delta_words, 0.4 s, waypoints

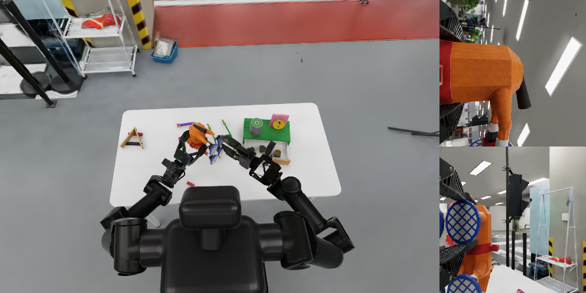R 11 973 549, -79 2 62, 1 100 -1, 62. L -83 1014 618, 56 -40 73, 79 0 -61, 72. Camera 1280, 0 88 47, 100 0 0

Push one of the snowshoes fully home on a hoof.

R up 2 tipaway 0 open 25 L right 1 down 2 tipaway 0 close 41
